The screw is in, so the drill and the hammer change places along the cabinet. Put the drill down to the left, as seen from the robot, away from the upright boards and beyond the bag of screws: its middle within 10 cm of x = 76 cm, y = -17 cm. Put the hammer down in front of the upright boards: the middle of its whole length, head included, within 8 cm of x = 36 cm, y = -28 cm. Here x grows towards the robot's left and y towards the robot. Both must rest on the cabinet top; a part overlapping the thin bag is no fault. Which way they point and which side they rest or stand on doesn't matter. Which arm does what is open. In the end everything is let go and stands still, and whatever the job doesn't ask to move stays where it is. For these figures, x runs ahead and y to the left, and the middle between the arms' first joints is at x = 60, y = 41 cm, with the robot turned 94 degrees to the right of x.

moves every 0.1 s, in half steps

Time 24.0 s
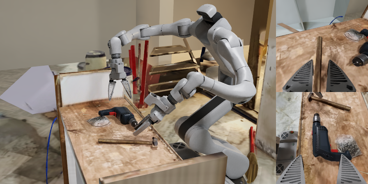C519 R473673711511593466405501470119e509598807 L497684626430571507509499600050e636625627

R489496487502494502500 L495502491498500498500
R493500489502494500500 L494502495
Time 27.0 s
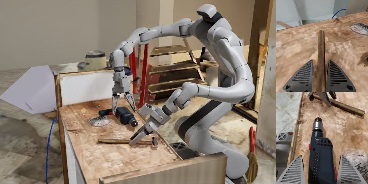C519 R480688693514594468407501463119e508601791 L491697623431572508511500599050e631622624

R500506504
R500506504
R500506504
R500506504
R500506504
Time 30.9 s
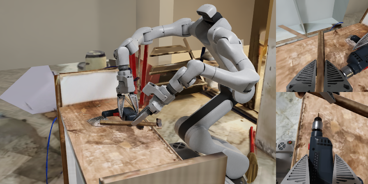C519 R488678665513594470407501464083e512596764 L495667616431572509512499599026e634604617

R516494447 L502480484
R512508465 L501480490
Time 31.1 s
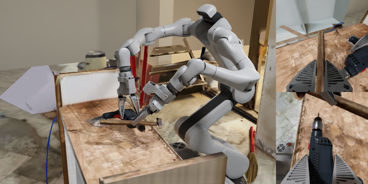C519 R490679659513594469407501463083e515597758 L495665614431572508511500599026e634602617

R507520471 L503480494e505468494
R507520473 L503480492e505464492
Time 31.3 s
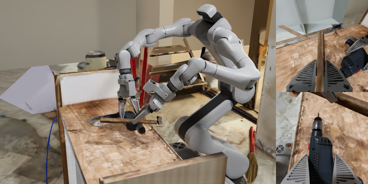C519 R490682657513594469407501463083e517598756 L496663615431572509512499599026e635600616

R508512479e510500483 L502486486
R504510484 L501490490
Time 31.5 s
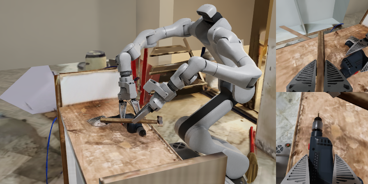C519 R491684656513594470407501463083e518598754 L496662614431572508511500599026e635598616

R502504486 L499488492
R502504486 L499486494
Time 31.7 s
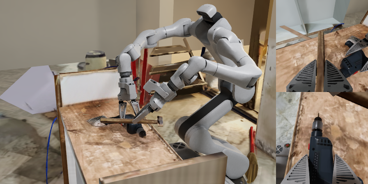C519 R490685655513594469407501463083e519599753 L496662613431572508511500599026e635598616

R505504491 L498486498
R503502490 L500486498e502482498
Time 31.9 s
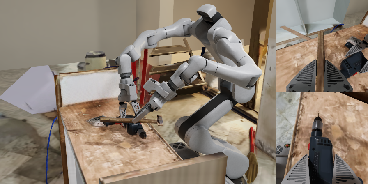C519 R491686655513594469407501463083e519599753 L496661613431572508511499599026e635597616

R501502492 L500486496e502480498
R501502494 L499490490
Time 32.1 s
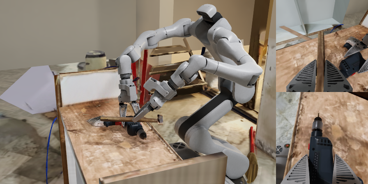C519 R491687655513594469407501463083e519600753 L496660613431572508512499599026e635595615

R499502494 L501492494
R499504492 L498490496
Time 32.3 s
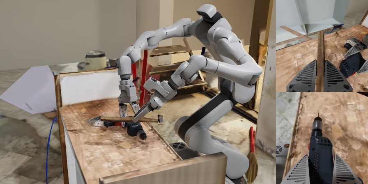C519 R491688655513594469407501463083e520600753 L496660612431572508511500599026e635595615

R499500492 L498492498
R501494494 L498494500
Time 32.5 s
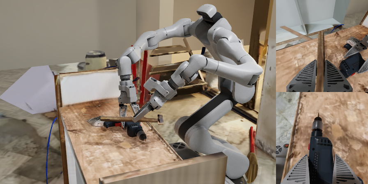C519 R491689655513594469407501463083e520601752 L496660612431572508511500599026e635595615

R501494494 L498496500
R501494494 L500496500
R499492494 L498494500
R499492494 L498496500
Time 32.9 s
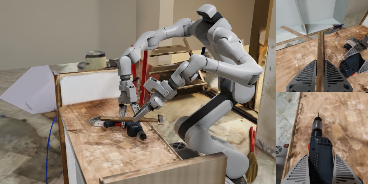C519 R491689654513594469407501463083e520601752 L496660612431572508511500599026e635595615

R501494494 L498496500
R501494494 L500496500
R500492496 L500496500
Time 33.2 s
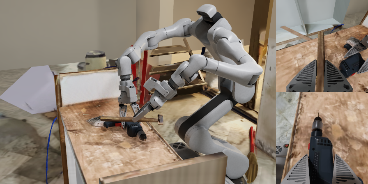C519 R491689654513594469407501463083e520601752 L496660612431572508511500599026e635595615

R500492496498500500538 L498496500
R498494496498500500538 L498494500
